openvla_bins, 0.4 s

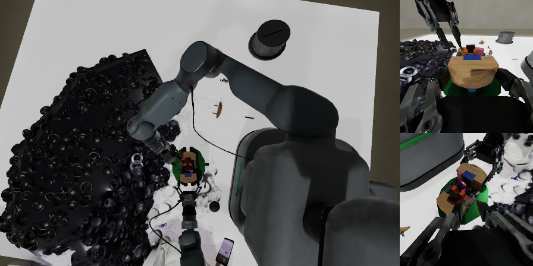R -108 148 964, 42 57 71, -76 64 -7, 33. L -59 216 979, -5 -93 37, 100 -5 1, 84. Camera 1187, 0 -12 -99

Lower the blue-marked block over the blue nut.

128 128 128 128 128 128 83 128 128 130 128 128 128 110
